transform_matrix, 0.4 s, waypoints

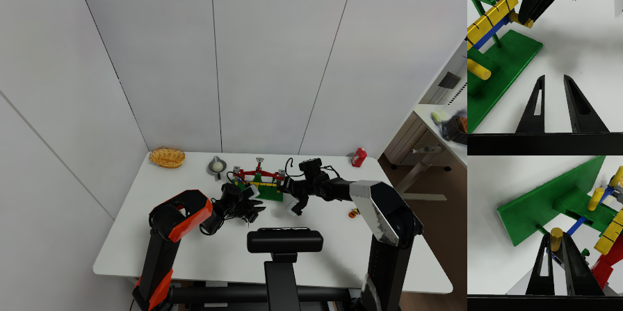R 382 -87 74, 37 64 -67, 5 71 70, 11. L 305 -7 63, 39 -83 -39, -90 -43 0, 21. Camera -125 74 773, 70 4 -71, 5 -100 -1
right matrix: -0.927 0.051 0.372 0.382 0.295 0.711 0.638 -0.087 -0.232 0.701 -0.674 0.074; gripper: 0.011
left matrix: 0.167 -0.904 0.393 0.305 -0.352 -0.427 -0.833 -0.007 0.921 0.001 -0.390 0.063; gripper: 0.021

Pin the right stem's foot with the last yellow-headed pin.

right matrix: -0.928 0.053 0.369 0.381 0.294 0.712 0.638 -0.087 -0.229 0.700 -0.676 0.069; gripper: 0.000
left matrix: 0.166 -0.905 0.393 0.305 -0.353 -0.426 -0.833 -0.007 0.921 0.000 -0.390 0.063
